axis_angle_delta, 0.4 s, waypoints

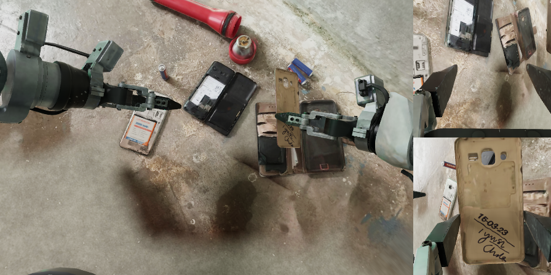R 416 -91 118, 10 73 -67, 36 -66 -66, 68. L 361 123 120, 31 -67 -67, -3 -71 70, 72. Camera 216 -16 706, 19 8 -98, 35 -94 -1

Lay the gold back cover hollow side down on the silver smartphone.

right position: -1.6 4.7 1.8; rotation: 0.89 0.32 -0.34 24.5; gripper: 5.7
left position: 2.2 -2.1 1.6; rotation: -1.00 0.07 -0.05 21.7; gripper: 7.5
